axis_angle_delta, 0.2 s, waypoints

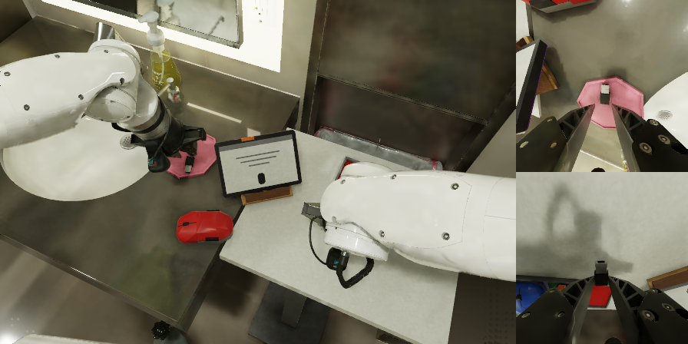R 430 -164 51, 41 -5 -91, 16 99 1, 17. L 556 174 49, 29 -14 -95, -10 98 -17, 30. Camera 85 -56 705, 56 8 -83, 15 -99 0

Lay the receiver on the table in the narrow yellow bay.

right position: 0.5 -2.5 1.1; rotation: 0.55 -0.45 -0.70 1.3; gripper: 0.0
left position: 0.0 0.0 0.0; rotation: 0.61 -0.04 -0.79 0.1; gripper: 3.0
